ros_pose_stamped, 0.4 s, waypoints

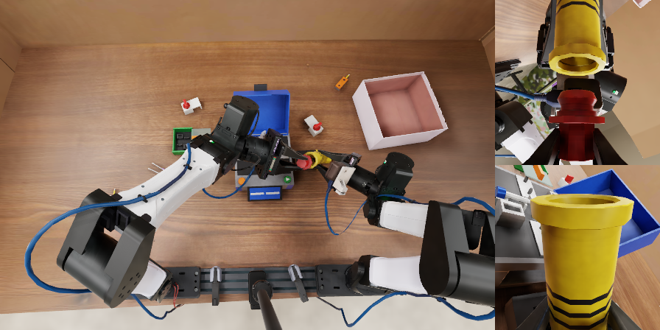R 302 -165 94, 59 77 -24, 72 -37 59, 34. L 262 -94 186, -16 -93 -32, 75 -33 57, 22. Camera 63 31 787, 31 -1 -95, -1 -100 0
right_pose: {position: {x: 0.3020, y: -0.1651, z: 0.0938}, orientation: {x: -0.557, y: -0.556, z: -0.611, w: 0.080}}
right_gripper: {position: 0.0341}
left_pose: {position: {x: 0.2618, y: -0.0940, z: 0.1863}, orientation: {x: 0.757, y: 0.298, z: -0.301, w: 0.498}}
left_gripper: {position: 0.0215}

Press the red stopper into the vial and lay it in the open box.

right_pose: {position: {x: 0.3017, y: -0.1649, z: 0.0939}, orientation: {x: -0.557, y: -0.557, z: -0.611, w: 0.080}}
right_gripper: {position: 0.0217}
left_pose: {position: {x: 0.2669, y: -0.1011, z: 0.1767}, orientation: {x: 0.756, y: 0.297, z: -0.301, w: 0.499}}
left_gripper: {position: 0.0160}
